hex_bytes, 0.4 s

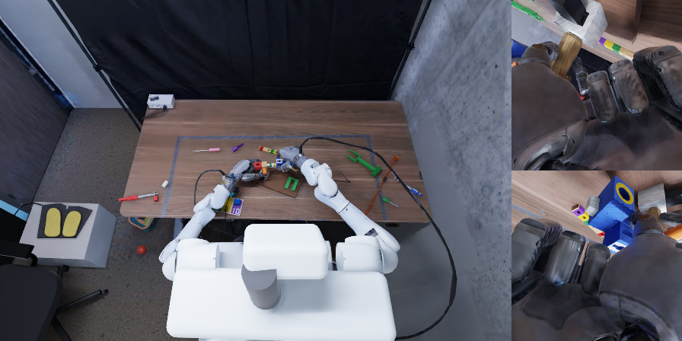R 82 1202 692, -25 97 5, 0 6 -100, 25, tips -51 -148 238, -49 -183 239, -25 -147 137, -3 -149 133, 15 -155 126. L 10 1249 689, 86 50 8, -9 0 100, 19, tips -69 152 225, -70 181 226, -35 153 129, -16 156 127, 5 164 120. Camera 1321, -2 88 48, 100 2 0

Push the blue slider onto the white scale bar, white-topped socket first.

6AA7D76CA82E8278166DA7B988A81E7D57938158008008008008008008008008008D37E86758238248388437BC78881F7CC872817800800800800800800800800800
